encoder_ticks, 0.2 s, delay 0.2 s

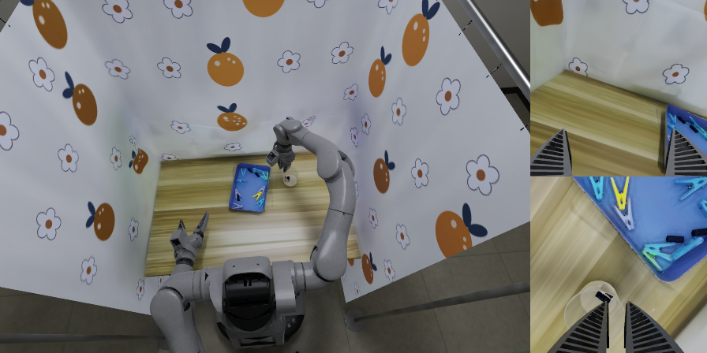R joints 43 -21 -141 -70 34 6 62, 596 -177 109, 3 -2 -100, 80 59 1, 20. L joints 142 -16 -10 -167 -17 32 -12, 345 253 153, 92 -3 -40, 11 -95 31, 119. Camera -146 -44 1385, 48 -3 -88, -8 -100 -1
2542,1805,440,1257,2433,2119,2754,20,3662,1863,1934,153,1856,2410,1909,119

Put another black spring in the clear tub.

2506,1893,467,1284,2446,2047,2746,34,3662,1863,1934,153,1856,2410,1909,119
